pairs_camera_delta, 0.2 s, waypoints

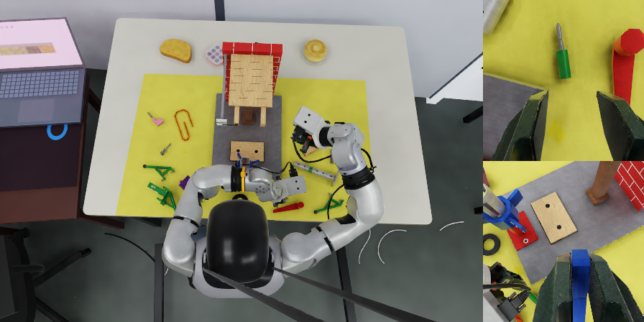R 145 -67 863, -58 -8 81, 48 -84 26, 10. L 131 97 999, 38 12 92, 21 96 -21, 38. Camera 1024, 1 -30 -96

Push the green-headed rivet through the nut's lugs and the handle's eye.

R: position x=+0 y=+0 z=+0 rotation rx=+0.0 ry=+0.0 rz=+0.1 grip=-10 | L: position x=+7 y=-5 z=+1 rotation rx=-3.0 ry=+3.3 rz=-7.4 grip=+1
